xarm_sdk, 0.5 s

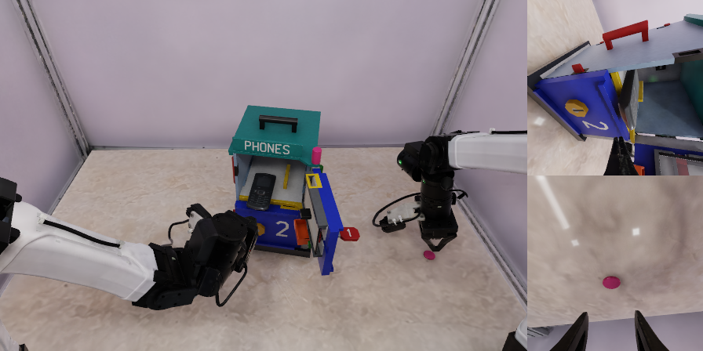R 308 -377 63, -5 -25 -97, 98 -18 0, 45. L 283 33 157, 88 -36 -29, 19 -29 94, 0. Camera -174 19 664, 76 -2 -65, -2 -100 0
right.set_servo_cartesian([307.7, -376.8, 62.6, 180.0, 14.9, 79.5])
right.set_gripper_position(409)
left.set_servo_cartesian([282.6, 33.4, 156.6, 107.4, -10.8, 64.3])
left.set_gripper_position(0)

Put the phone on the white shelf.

right.set_servo_cartesian([308.0, -376.8, 62.8, 179.9, 14.9, 79.5])
right.set_gripper_position(412)
left.set_servo_cartesian([299.1, 26.2, 163.1, 104.1, -3.2, 65.6])
